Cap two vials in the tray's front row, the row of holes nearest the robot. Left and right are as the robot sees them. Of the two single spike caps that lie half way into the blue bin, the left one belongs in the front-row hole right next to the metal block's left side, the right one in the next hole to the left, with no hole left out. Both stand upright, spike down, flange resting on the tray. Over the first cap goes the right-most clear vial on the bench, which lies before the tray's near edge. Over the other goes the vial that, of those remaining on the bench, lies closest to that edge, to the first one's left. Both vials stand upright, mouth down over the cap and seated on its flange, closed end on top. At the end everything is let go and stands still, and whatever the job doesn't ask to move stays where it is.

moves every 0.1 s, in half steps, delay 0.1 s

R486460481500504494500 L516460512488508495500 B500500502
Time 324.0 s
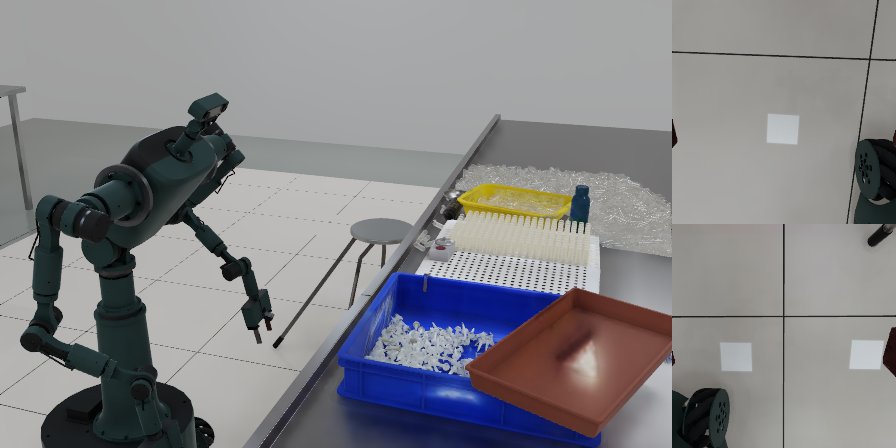C520 R396822635520598495467501406086e314717651 L440821836522598497470503405086e367709866 E500533

R466422471501510489500 L530422522475518493500
R458414465501510489500e419450454 L531412526474522496500
R462412466501508489500e422442438 L529410520475522495500
R462412466501506491500 L531408513478524496500
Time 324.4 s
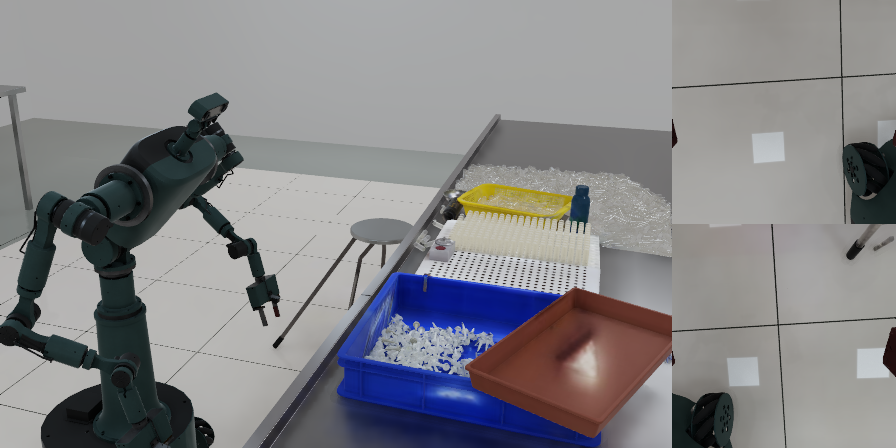C520 R390803626529595492461504408086e302709645 L448802840526593474457487411086e374699888 E500533

R465412467501506491500 L532410509481524500500
R468408466502506493500e443432444 L536410501486524502500
R471408467503506495500e450428434 L534412496490526503500
R475408468503502495500 L537410491493524504500
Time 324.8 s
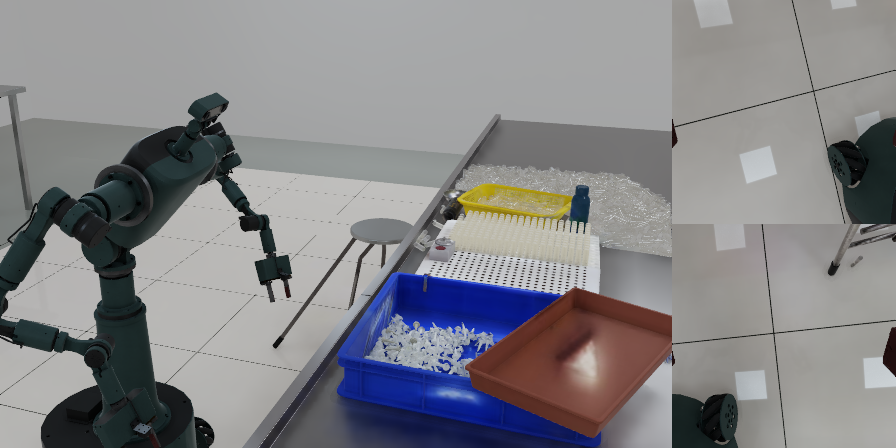C520 R385782616535593491458508410086e290695635 L457781841521589459441478422086e393682909 E500533

R479408467503502495500 L536412489495522506500
R484408467 L537414484500522506500
R488406468502502499500 L536416480502522508500
R494406468502504499500e489434443 L540414479505520509500
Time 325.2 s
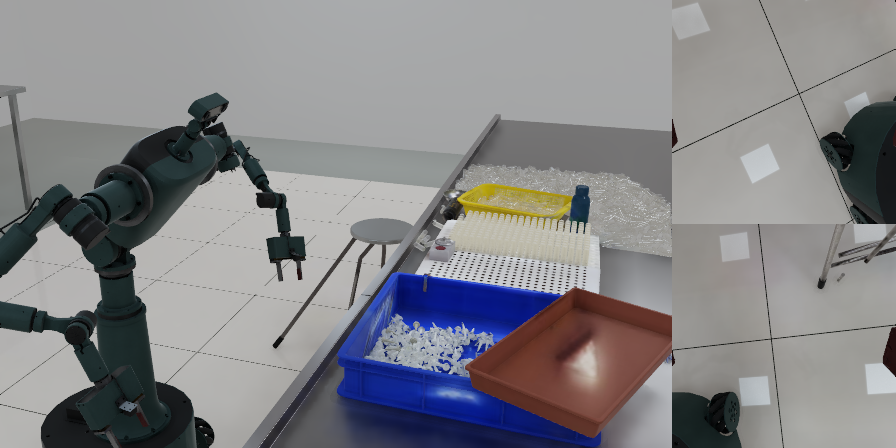C520 R383760609539592492457510410086e284682624 L467761837510589455430475434086e414666917 E500533

R498406465501504502500e496436439 L541414477507520510500
R501408464501506504500 L543414476511518507500
R505408463501508504500 L546410473513516507500
R509410462500510506500 L548412473515518508460
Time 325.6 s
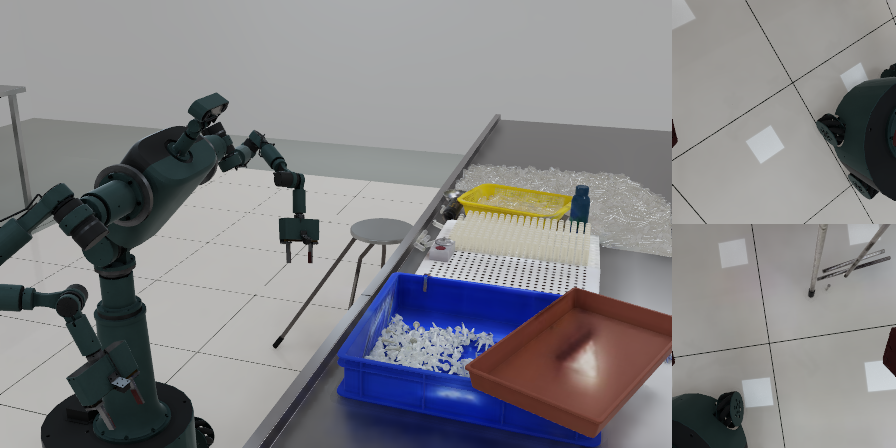C520 R384739600538592491453511413086e284670611 L475742831498592461423474442086e434655915 E500533

R511410461500512506500 L546412473516516510460
R513410454497516505500 L548408473519516509460
R513412454497520505500 L546410473521516506468
R512412452497522503500 L546410473521514506481
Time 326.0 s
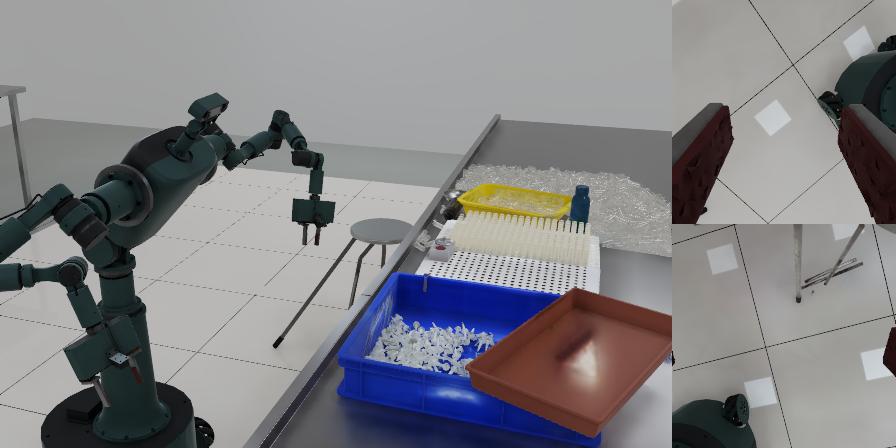C520 R387718591533593485442508419086e291659597 L485723825489596474418476448029e457633903 E500533

R514414450497524503500 L544410474523512507493
R513414448496526501500 L542410472525512507500
R513414448496528501500 L539410471525512507500
R513414448494532502500 L539410469526512509500
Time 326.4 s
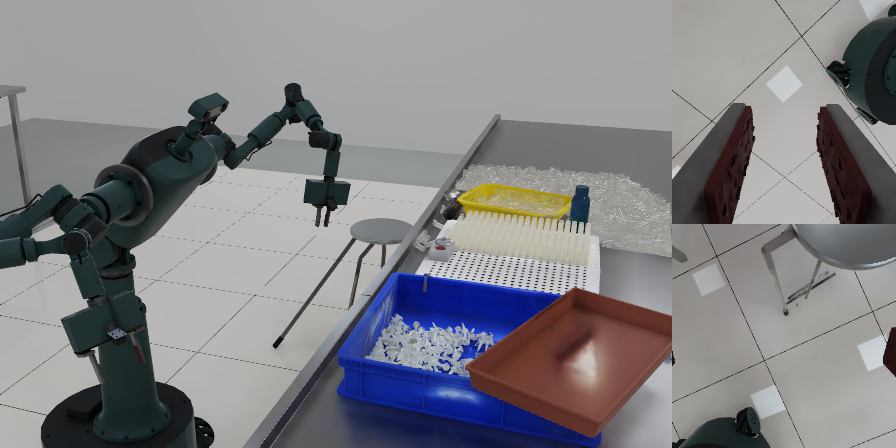C520 R391698580530592476427506432086e299645587 L495703820482598494414481453024e469608880 E500533

R514416445492534500500 L538412467527512506500
R516416445492534500500 L533412465529514506500
R518414444492534500500 L533410465529514506500
R521416447490534501500 L530410463528514504500
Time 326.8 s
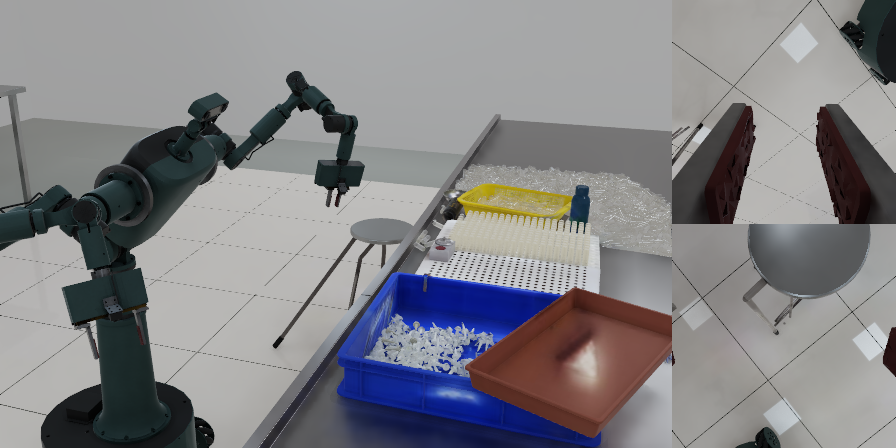C520 R396678568523590464412503453086e310628581 L503683813479596516410487458023e473596855 E500533

R524420451489536504500 L527412460530514503500
R533424458488534508500 L521414454530516501500
R541426462487532512500 L515414447530518501500
R521460479492518509500 L507452469517510501500
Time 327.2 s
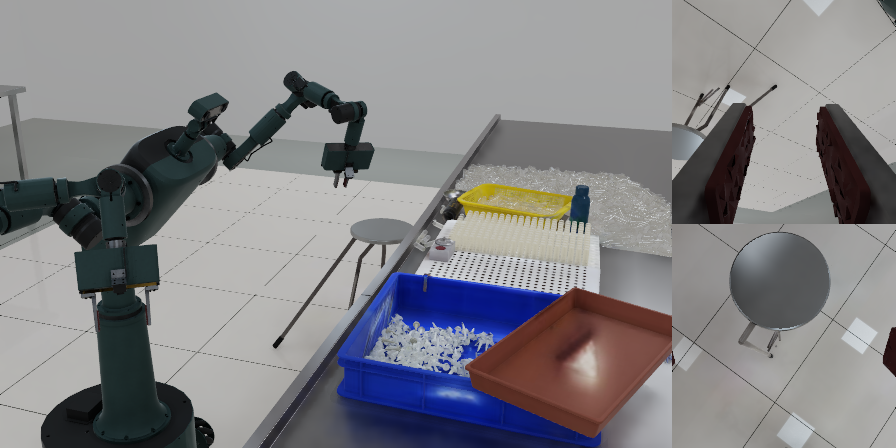C520 R403660558509587451403497477086e323611580 L508664803481590540405494468023e473593832 E500533

R501494496497504505500 L499492490
R494506500
R496506499
R495506497
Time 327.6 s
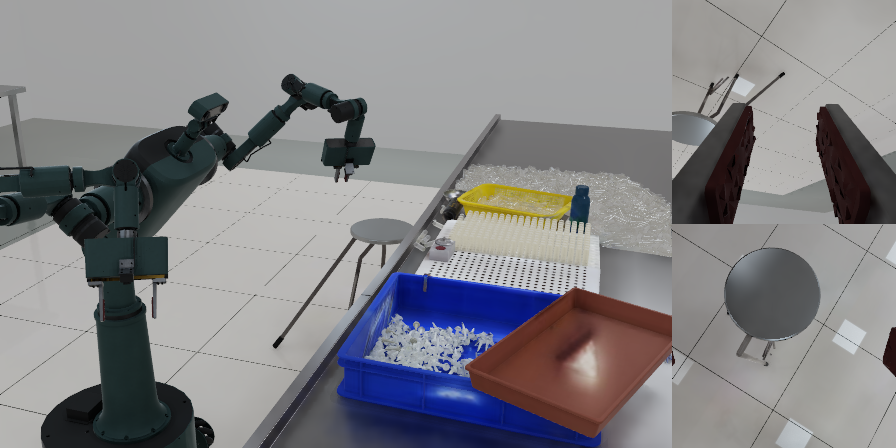C520 R404659558507586450403495478086e329605580 L508662801482589541405495470023e473593825 E500533

R495506497
R496504499
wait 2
B505498505
B509496510
B514495514
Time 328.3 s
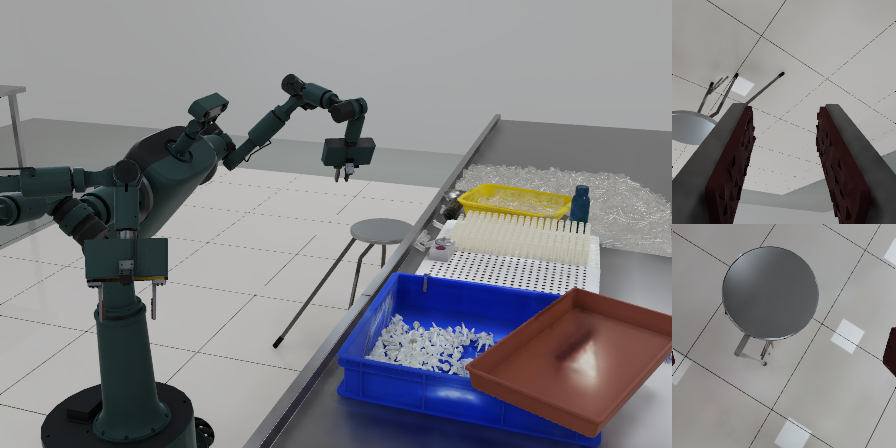C520 R405659558506586450403494478086e331605580 L509662802482589541405495469023e473593825 E500533

B517494517
B518493518
B518493518
B517493518
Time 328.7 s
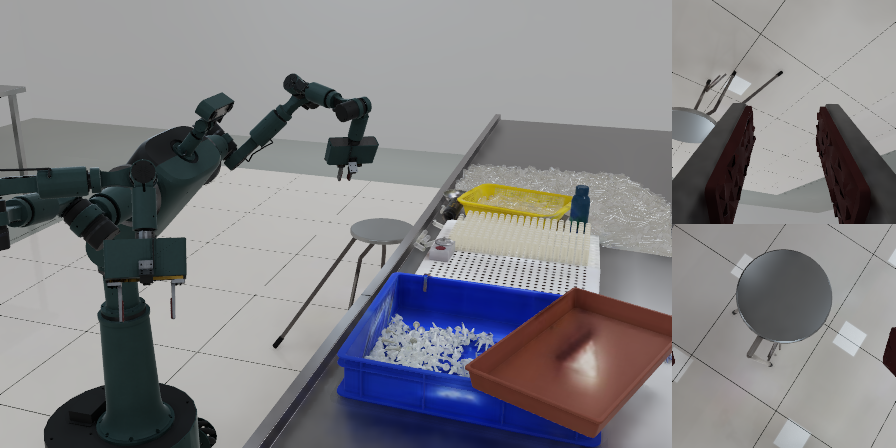C520 R416659558508586450403494475086e340605578 L511662805480589541406495466023e475593827 E500533

B517493518
B517493518
B517493519
B517493519
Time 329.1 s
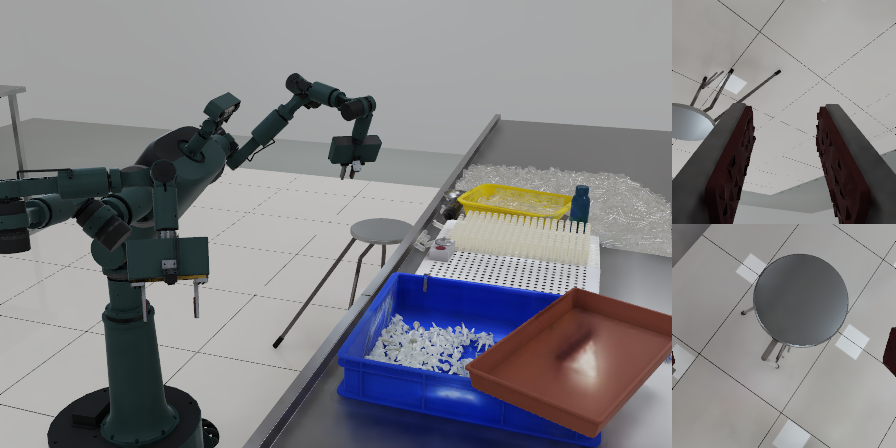C520 R427659559510586450404494471086e351605575 L513662809479589540408495462023e476593830 E500533

B517493519
B517493519
B518493518
B518493518
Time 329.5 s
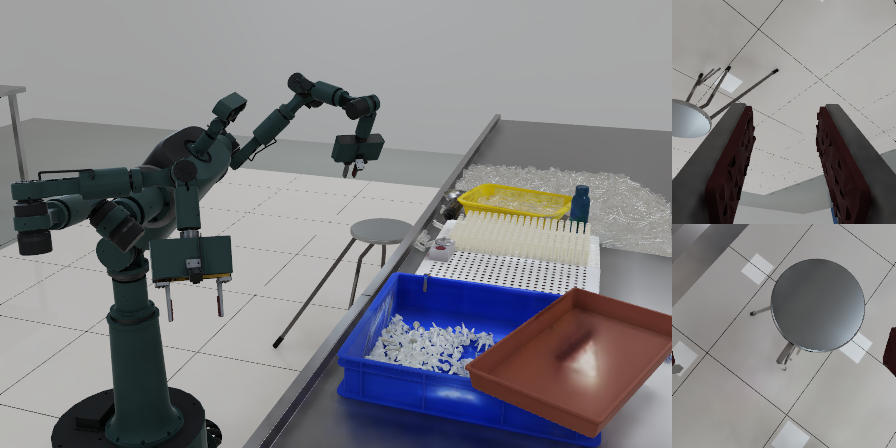C520 R439659560512586451406494468086e362605574 L515662814477589539409495459023e477593833 E500533

B518493518
B517493518
B517493518
B517493519
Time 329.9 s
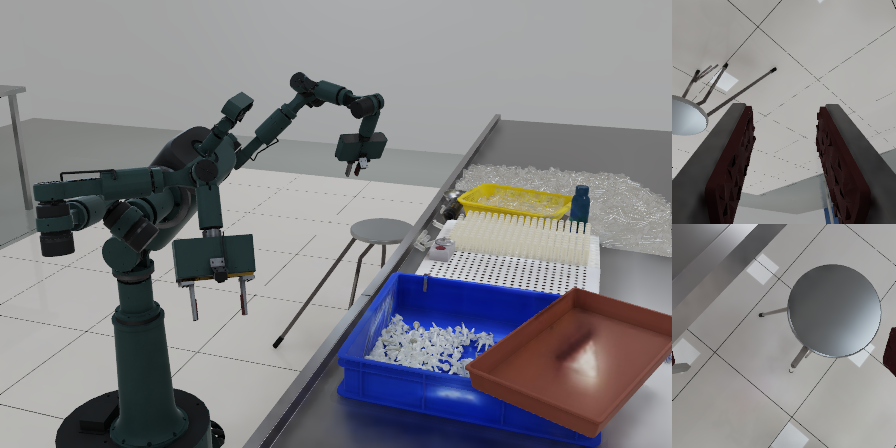C520 R450659561513586451407494464086e373605572 L517662817476589538411495455023e479593835 E500533

B517493518
B517493519
B517493519
B517493518
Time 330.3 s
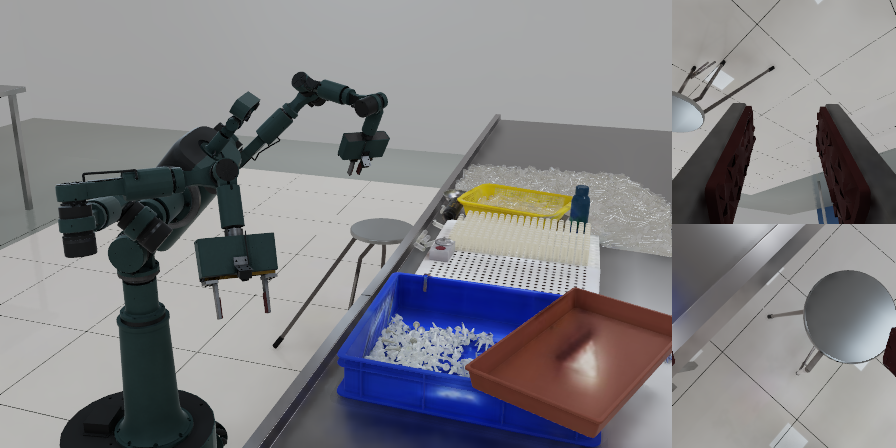C520 R462659563515586452408494461086e384605571 L519662822474589537412495452023e480593838 E500533

B517492518
B517492518
B517492518
B518493519
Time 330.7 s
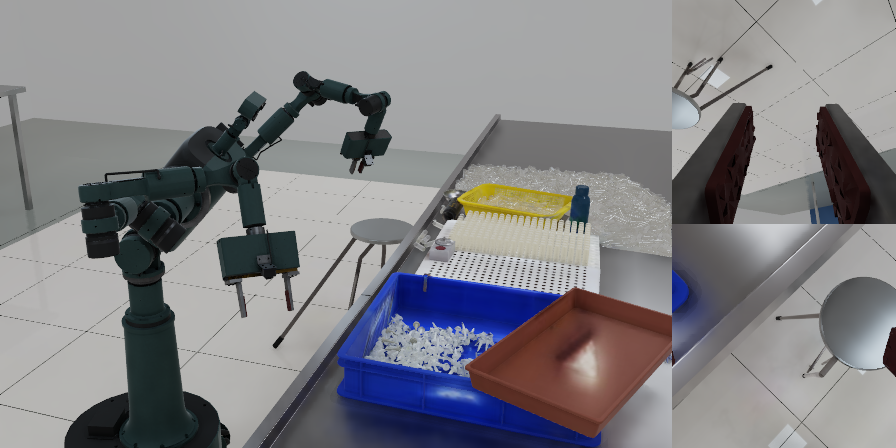C520 R473659565517586452410494457086e395605570 L521662826473589536414495449023e481593840 E500533

B518493519
B518493519
B517493519
B517493518
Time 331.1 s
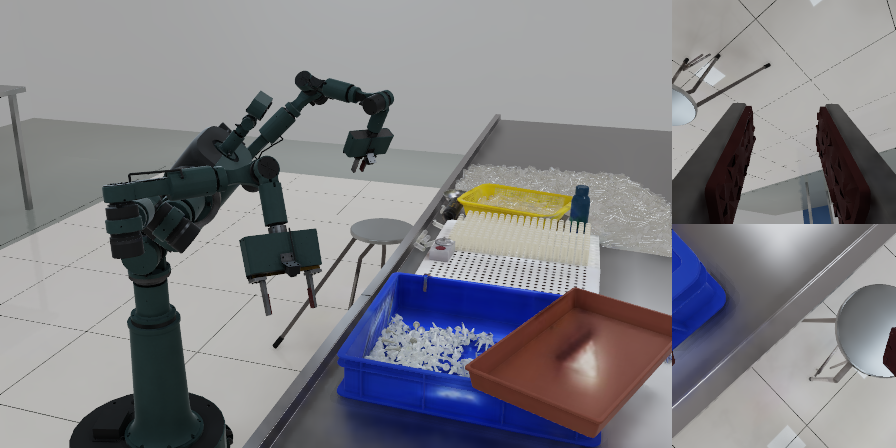C520 R484659568519586453411494454086e406605570 L522662830472589535416495446023e482593843 E500533

B517493518
B517493518
B517493518
B517493519
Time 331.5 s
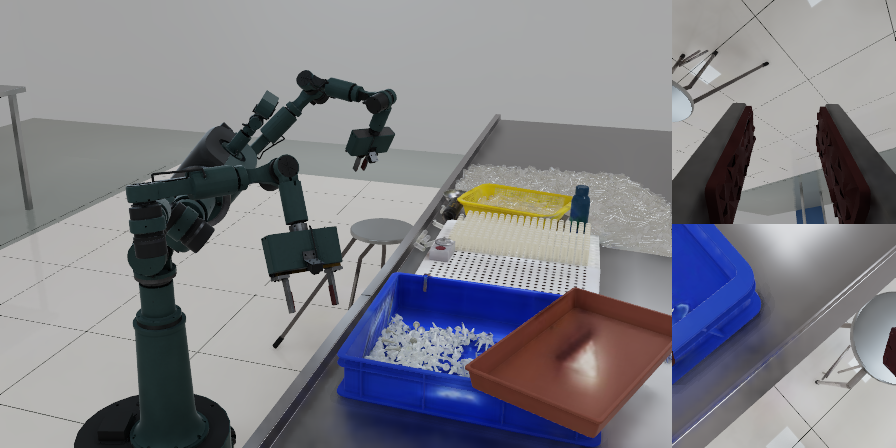C520 R495659571520586454413494451086e417605570 L524662834470589534418495443023e483593846 E500533

B517493519
B517493519
B517493518
B517492518
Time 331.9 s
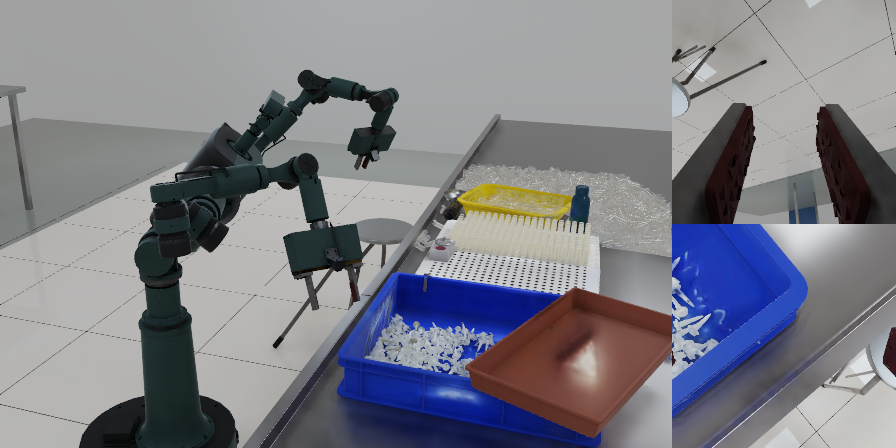C520 R506659575522586455415494448086e428605571 L525662839469589533420495440023e484593849 E500533

B517492518
B517492518
B517493518
B517493519
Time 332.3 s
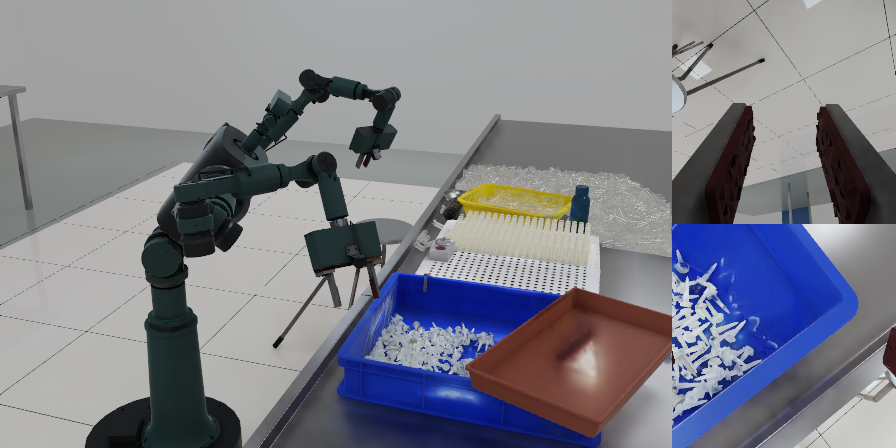C520 R517659578524586455417494445086e439605572 L526662843468589532423495437023e484593852 E500533

B517493519
B517493519
B517493518
B517493518
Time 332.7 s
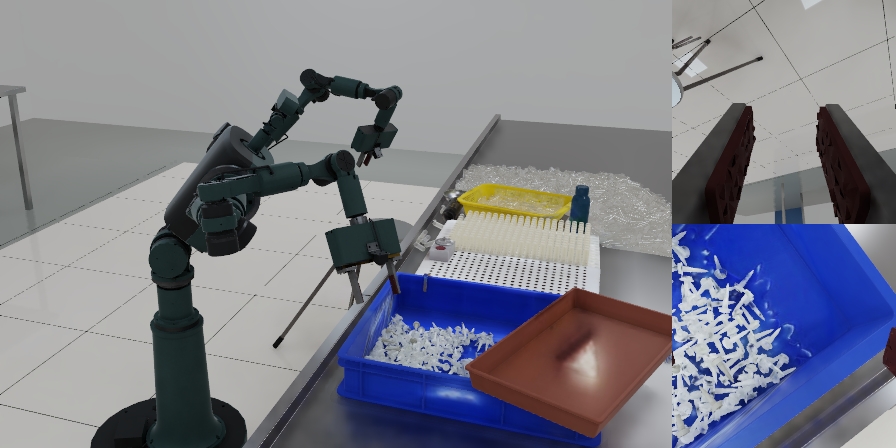C520 R528659582525586456419494441086e450605573 L527662847467589531425495434023e485593854 E500533

B517493518
B518494518
B518494518
B518494519
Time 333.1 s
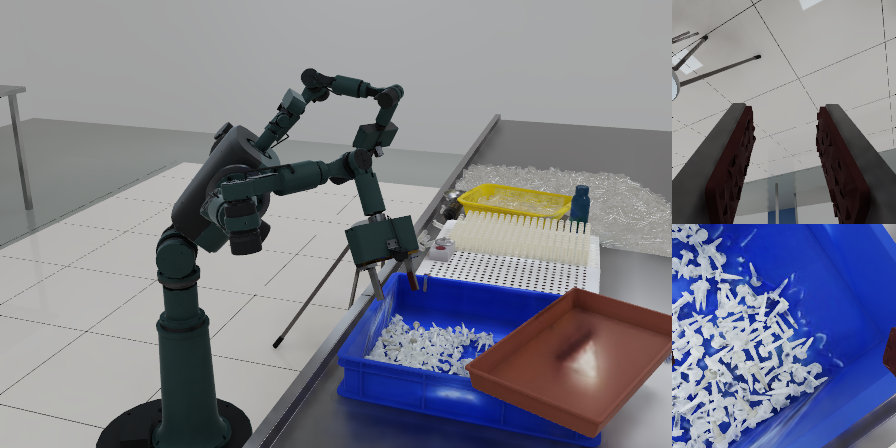C520 R538659587527586457421494439086e461605575 L528662851466589529427495431023e485593857 E500533

B518494519
B517494519
B517494519
B517494518
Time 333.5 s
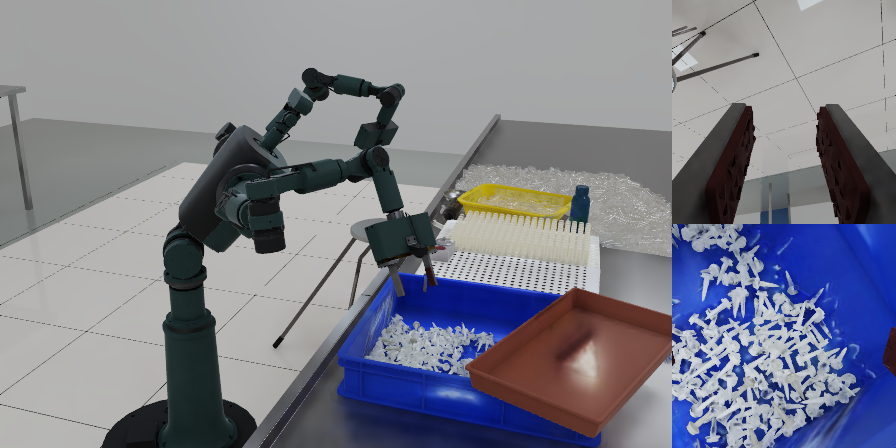C520 R548659592529586458424494436086e472605577 L528662856465589528430495429023e486593860 E500533

B518495518
B513496513
B509498508
hold
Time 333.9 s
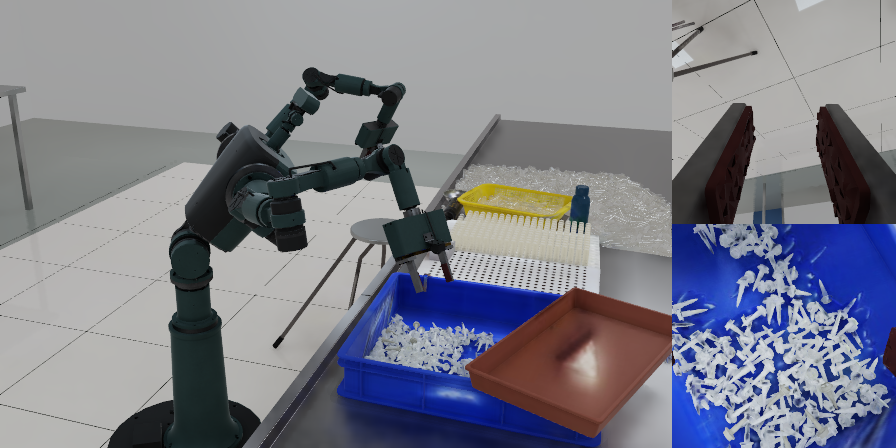C520 R557659596530586459426494433086e480605579 L528662860464589527432495427023e486593862 E500533

hold
hold
hold
hold
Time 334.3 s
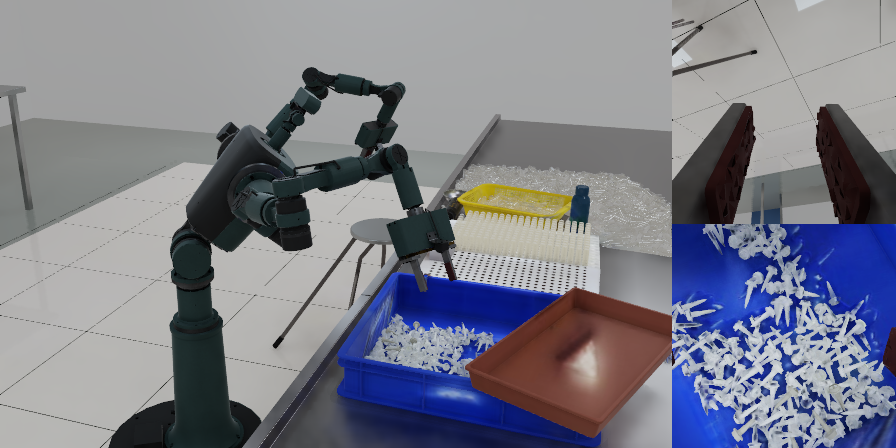C520 R558659597530586459426494433086e482605579 L528662860464589527433495426023e486593863 E500533

R500508500502500502500e502498500
R500526498506502511500e509494506
R499546496511504523500e522488511
R499564496518506529500e529486517
R499574496522510531500e536482522
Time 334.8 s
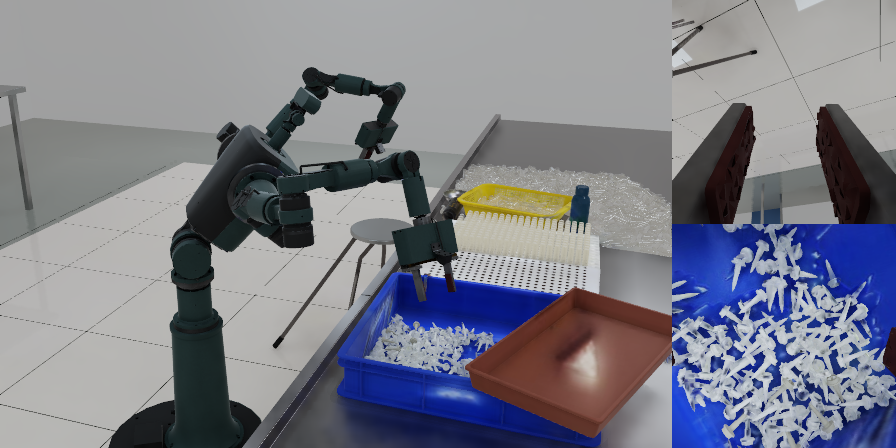C520 R557669596515593467425489435086e486603581 L528662860464589527433495426023e486593863 E500533

R501574494524514530500e545482526
R510570492527516526500e549484529
R521564488527518518500e552486532
R532554483523522509500e550488533
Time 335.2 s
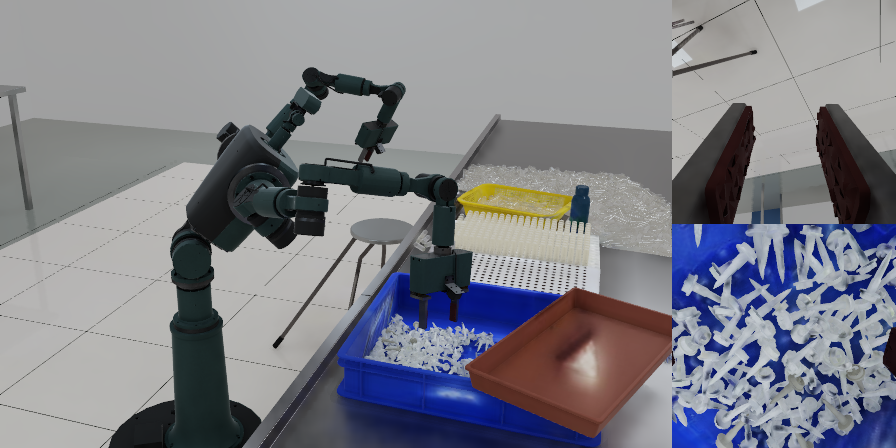C520 R560685594494599486421487441086e495600587 L528662860464589527433495426023e486593863 E500533

R546542475518522502500e550492533
R555532471516520493500e546496533
R558522468511518488500e539498529
R554512469505514489500e533500526
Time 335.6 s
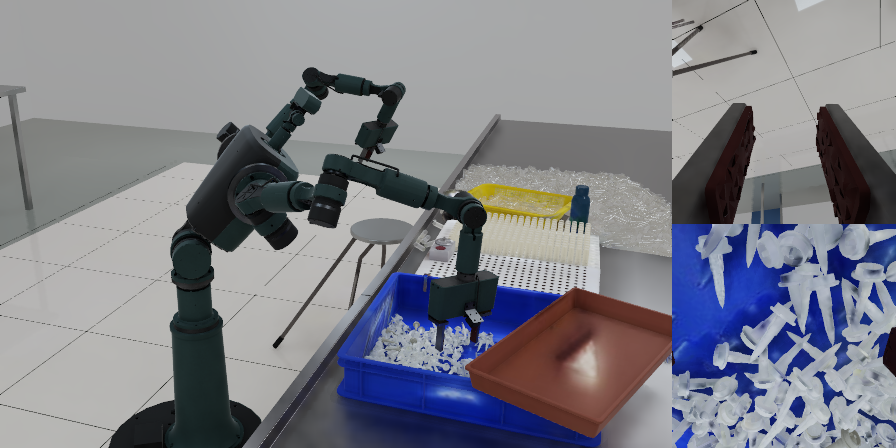C520 R571692588496600499412496452086e505599594 L528662860464589527433495426023e486593863 E500533

R542504475502508490500e526500520
R526502483502504492500e514500511
R510500494e505500503
hold
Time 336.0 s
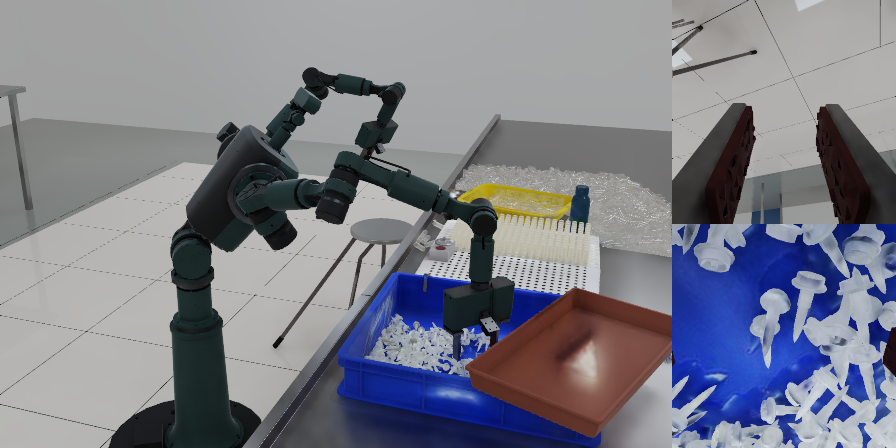C520 R577693584501600501410501456086e509599597 L528662860464589527433495426023e486593863 E500533

hold
hold
hold
R503508503500500500485
R505518505500498500485
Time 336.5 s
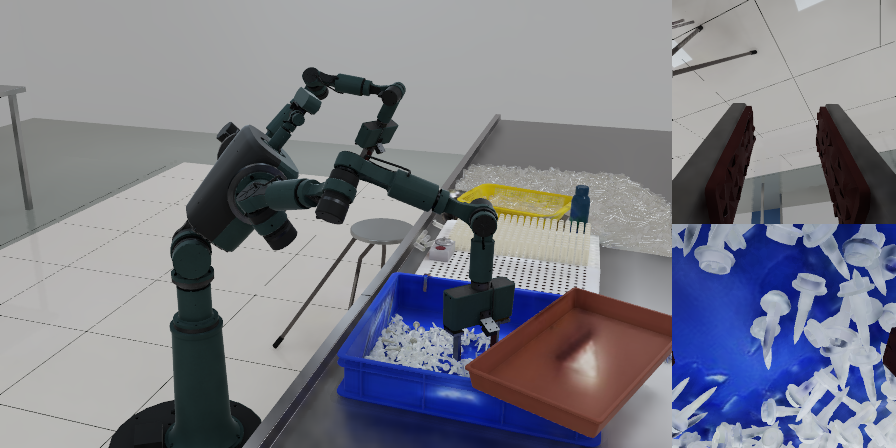C520 R577693584501600501410501456077e509599597 L528662860464589527433495426023e486593863 E500533

R505520505500498500480
R505520503500500500484
R503520503500498500479
R502520502500498500484
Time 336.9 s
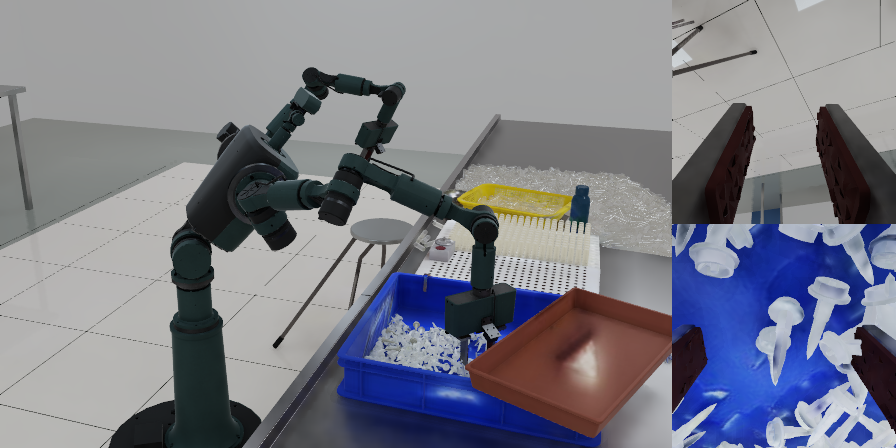C520 R578698585501600500411501455048e511600597 L528662860464589527433495426023e486593863 E500533

R502520502500500500480
R500520500500500500483
R500512500500500500476
R500502500500500502480
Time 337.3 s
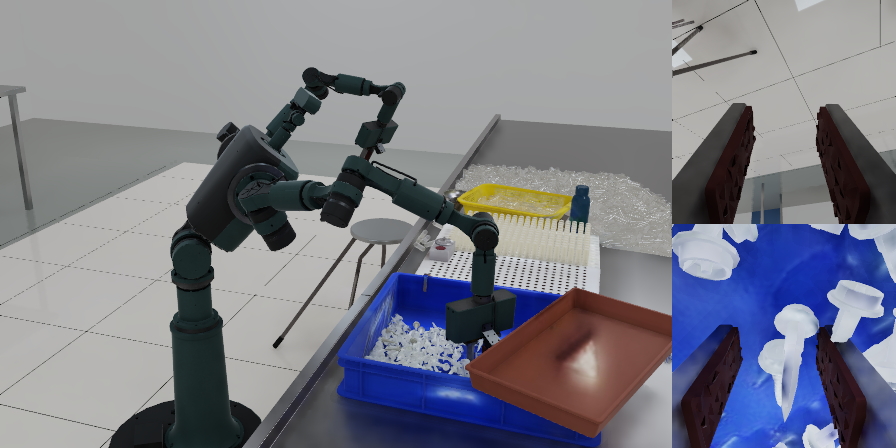C520 R578701585501600500411501454018e512601598 L528662860464589527433495426023e486593863 E500533

R502500500500500500492
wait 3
R502500500500500500505
hold
R502472500
R502442500
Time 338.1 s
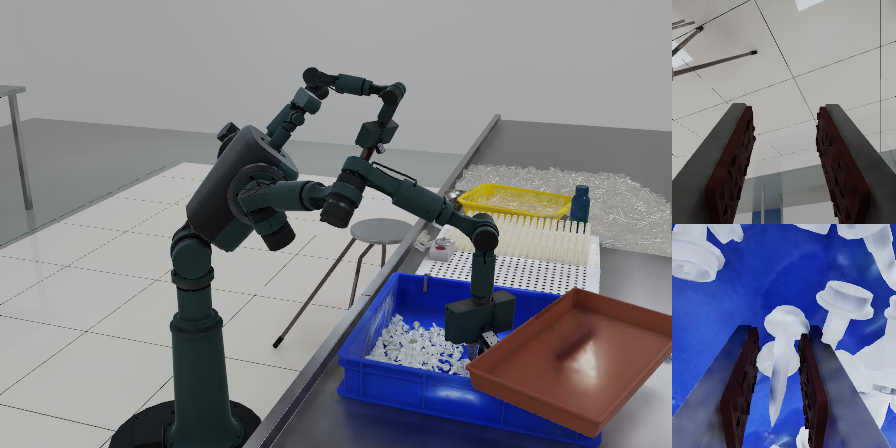C520 R578700585500600501411500455014e511600598 L528662860464589527432495426023e486593862 E500533

R502420502
R502410502
R502408500
R502406500
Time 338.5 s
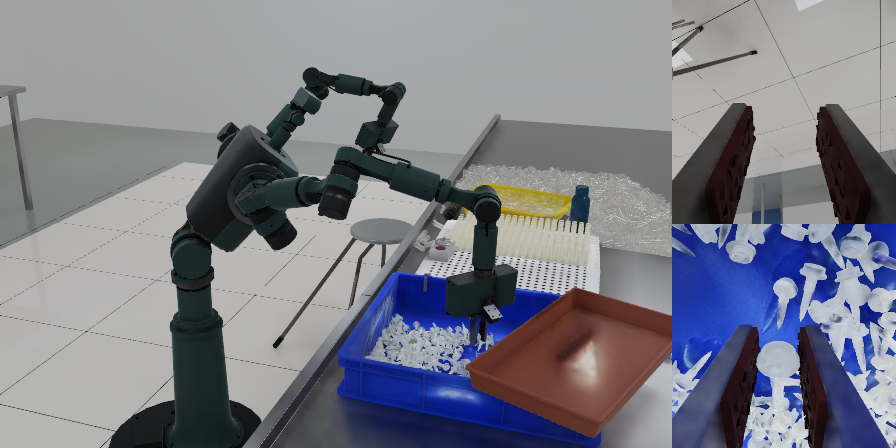C520 R578681585500600501411501455014e509596599 L528662860464589527432495426023e486593862 E500533

R500448500
R502488500
hold
hold
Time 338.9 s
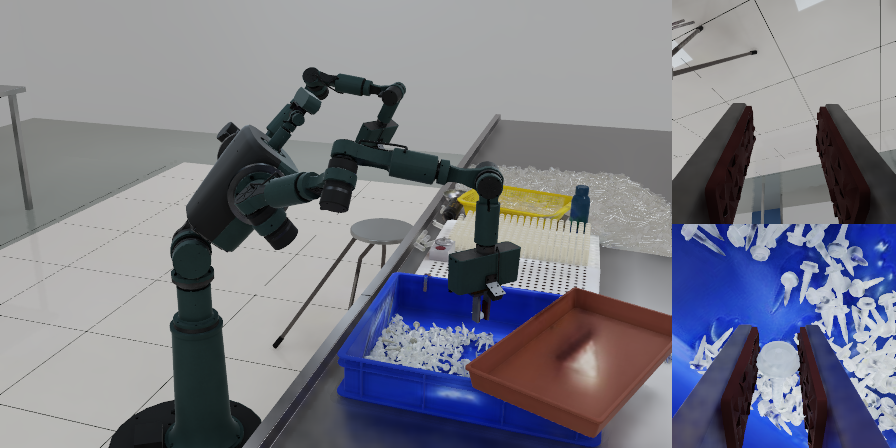C520 R578674586501600500411501455014e509593602 L528662860464589527433495426023e486593862 E500533

hold
R501500504498498502500e503498505
R503496515489496506500e513494517
R508490530479494510500e527488537
R516484549470490514500e541484556
R521480562460486516500e553484575
R529478576450484514500e558486592
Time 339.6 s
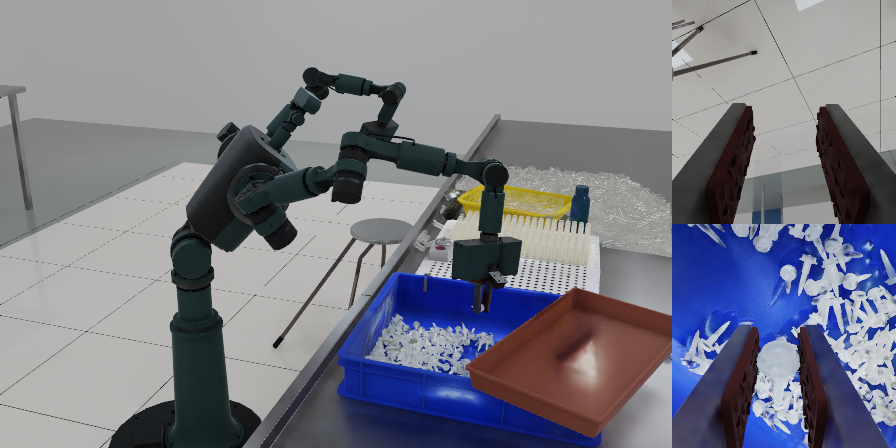C520 R581671595492597478415481451014e516591613 L529662860464589527432495426023e486593862 E500533

R537474592443480510500e561492607
R545472614440474503500e560500621
R552472636438468495500e553508632
R555476661439462487500e548518639
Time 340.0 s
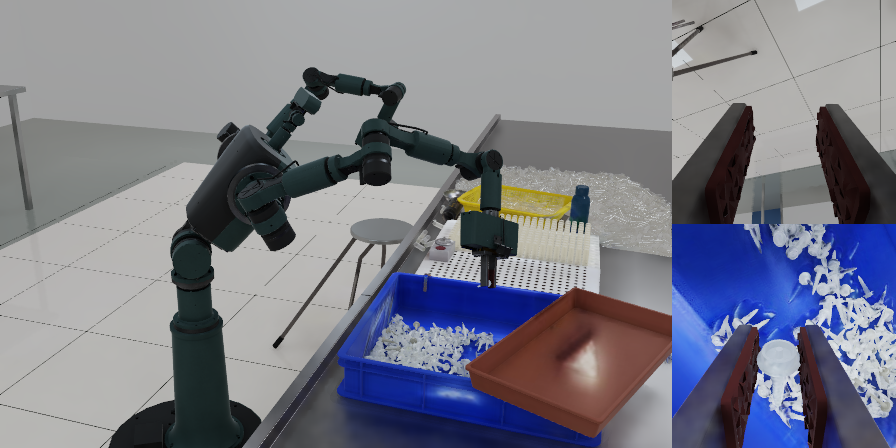C520 R590665618497577436423457452014e527590637 L528662860464589527432495426023e486593862 E500533

R549482689445456478500e537528643
R540490711453448469500e524534642
R522500730464444466500e510540641
R499510741475442464500e499544635
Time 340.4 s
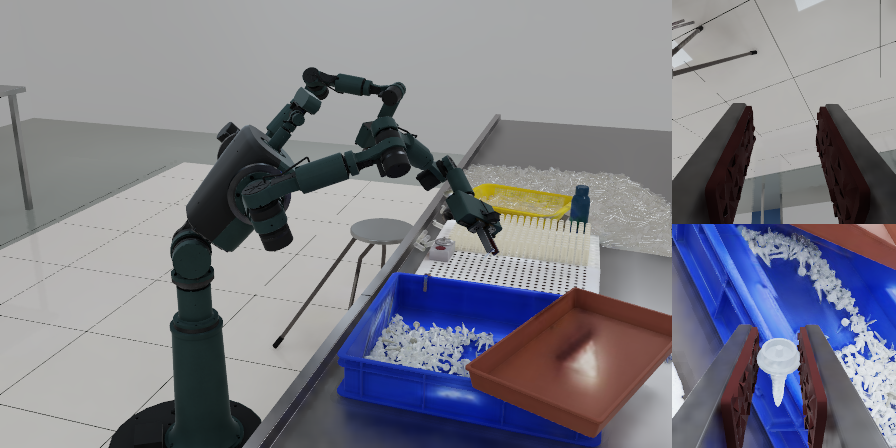C520 R598662663538546420432455442014e533597667 L528662860464589527433495426023e486593862 E500533

R475514744487440464500e489546627
R453520735499440467500e480544612
R434520715508446473500e475540597
R425518682511454478500e472536580
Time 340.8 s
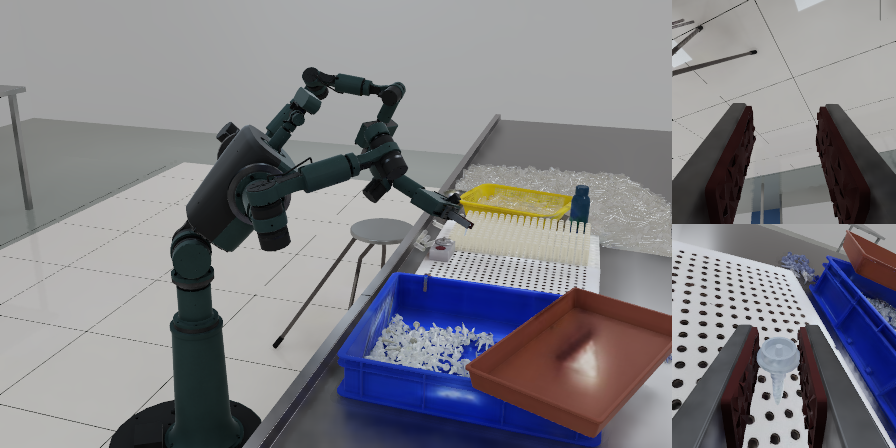C520 R589666713578528444452468418014e530605691 L528662860464589527433495426023e486593863 E500533

R427514646514460483500e474528562
R440510604512470490500e479518540
R465504558507484495500e487510524
R487502520e496504509
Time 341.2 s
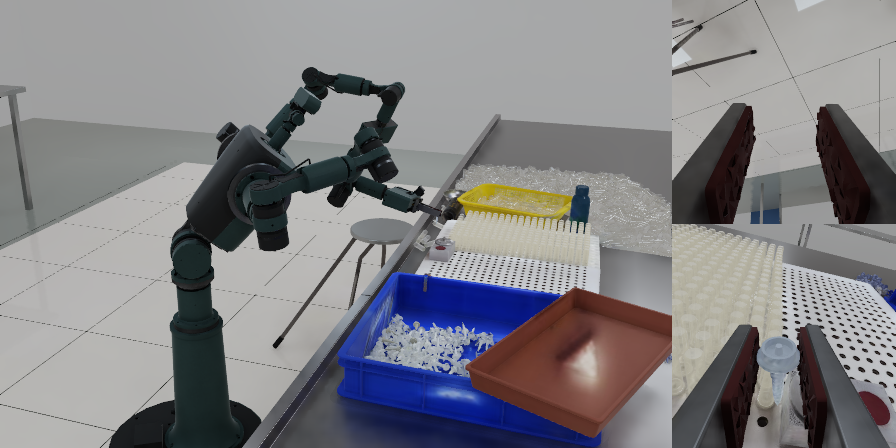C520 R577668737591525465470479407014e526610702 L528662860464589527433495426023e485593863 E500533

R497500503
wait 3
R516528493498502500500e508520502
R544582479496504501500e521560505
R545592473493504503500e524566503
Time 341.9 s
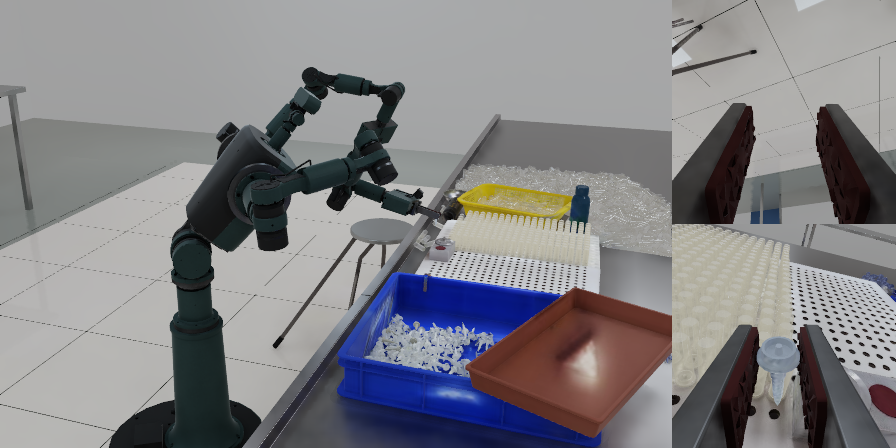C520 R581676735590524464469478408014e527614703 L528662860464589527433495426023e485593863 E500533

R520546486e510534502
R502510498
hold
hold
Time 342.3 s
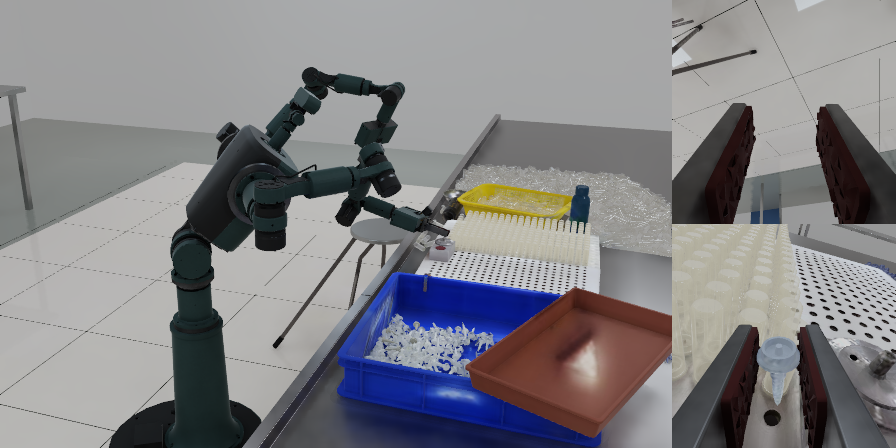C520 R584682733589524462468476408014e530621704 L528662860464589527433495426023e485593863 E500533

hold
R498506502
R497514503498500498500
R498516502
R496516499
R498514500
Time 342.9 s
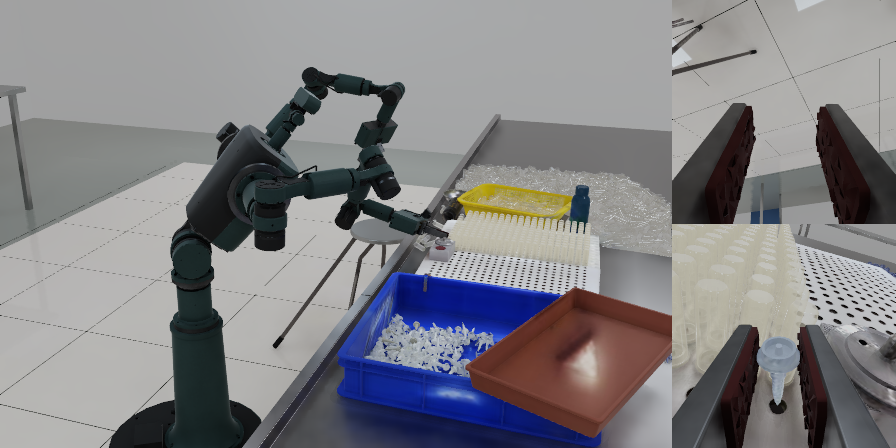C520 R583685733590523462468476409014e529623705 L528662860464589527433495426023e485593863 E500533

R498514498
R498516498
R498516498
R498510498500500498514
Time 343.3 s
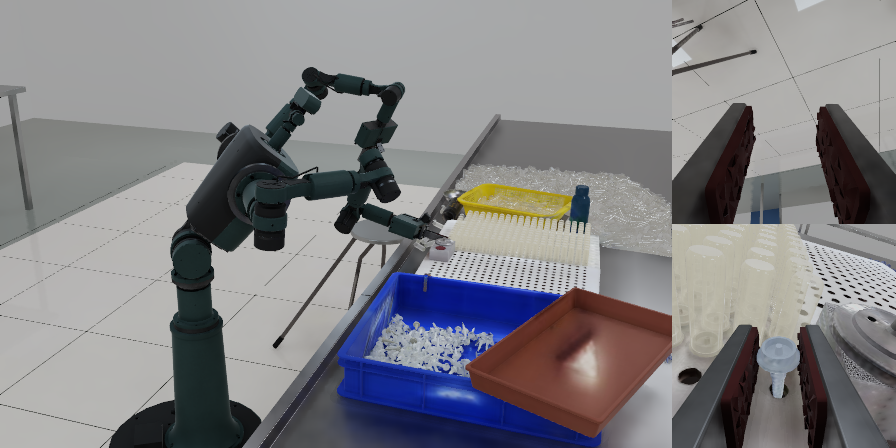C520 R583688732590523462467476409014e530625705 L528662860464589527433495426023e485593863 E500533

hold
R500500500500500500495
R500500500500500500490
hold
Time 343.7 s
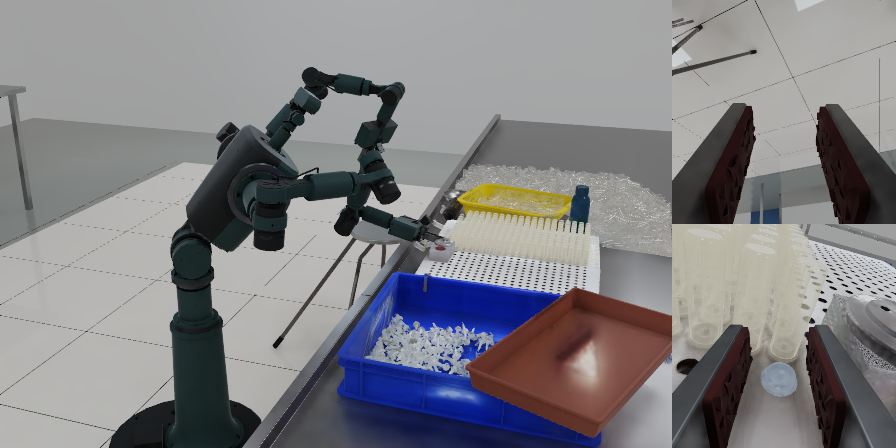C520 R583689733590522462468476409019e530625705 L528662860464589527433495426023e485593863 E500533

hold
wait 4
R497480505
R492460510
R485436513
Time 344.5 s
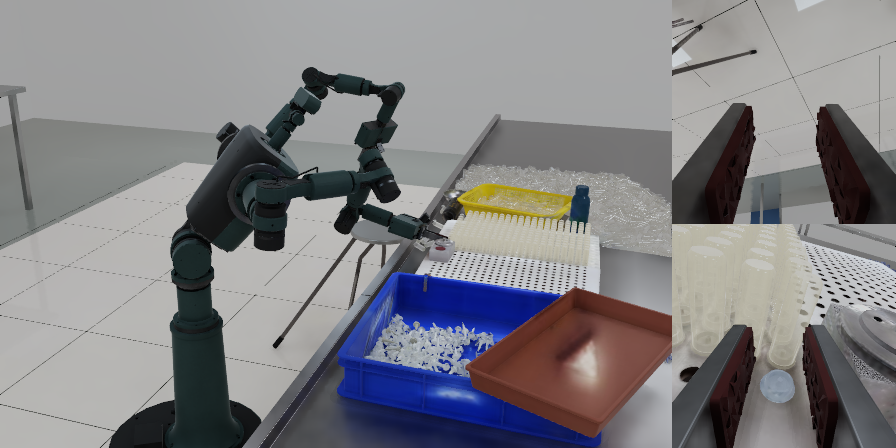C520 R582684734590522462467476408019e529622705 L528662860464589527433495426023e485593863 E500533

R479420514
R472420486504500509540
R466424460507500516540
R466432439508500518540
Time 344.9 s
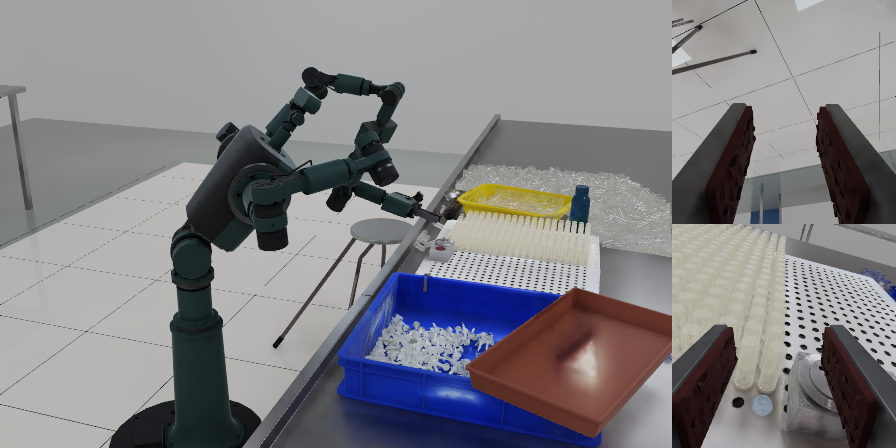C520 R576668732589529464470476408052e528608698 L528662861463589527433495426023e485593863 E500533

R469440429509500523533
R470442426511500523516
R468442425511500523500
R481468457505500513500
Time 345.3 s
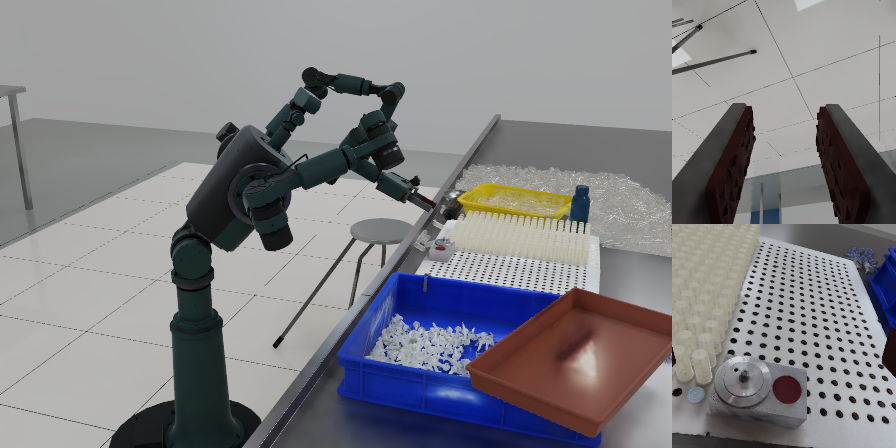C520 R568655716582546467474478406085e529594681 L528662861463589527433495426023e485593863 E500533

R498492489e486480489
R500500500e489488504
hold
hold
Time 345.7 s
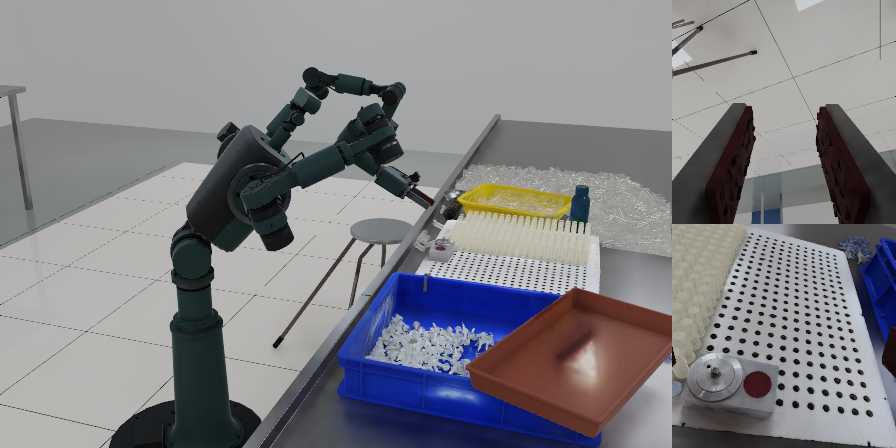C520 R568654714581547467474479406085e527589674 L528662860464589527433495426023e486593863 E500533

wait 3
R507502487502506498500e499498496
R523504450507522497500e498490481
R541504398513542497500e494480460
R549502349520560492500e489472436
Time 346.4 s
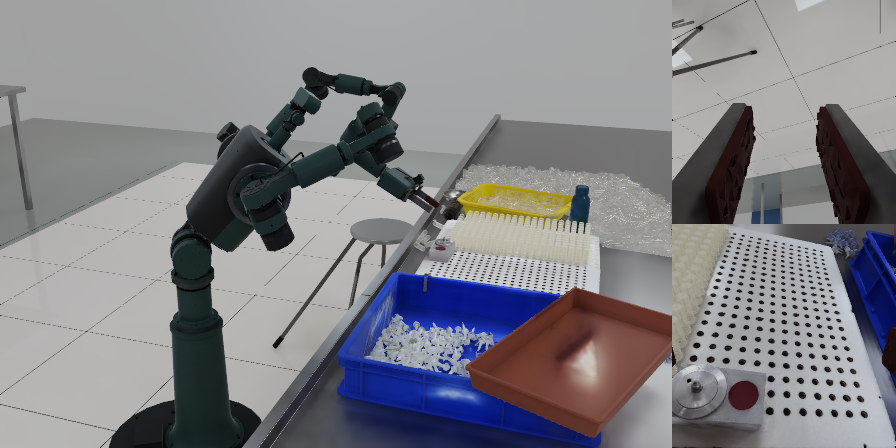C520 R572655703576548456458484410085e526587669 L528662860464589527433495426023e486593863 E500533

R548502308529578488500e483468420
R536504274538594484500e476466405
R513508255544606475500e467468392
R486518249550616468500e457474382
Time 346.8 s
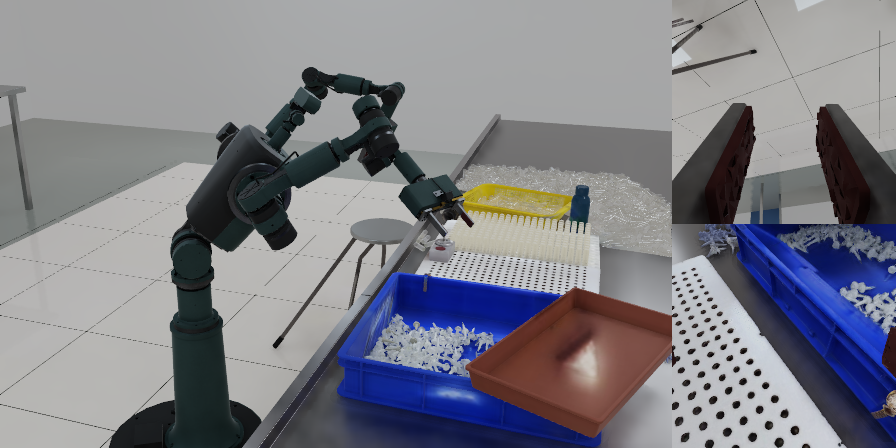C520 R580656657541557429410513458085e521580650 L528662861463589527433495426023e485593863 E500533

R460530257556622461500e446482373
R443544276560626454500e439492370
R434558301558630452500e433506370
R430570329556628453500e434520375
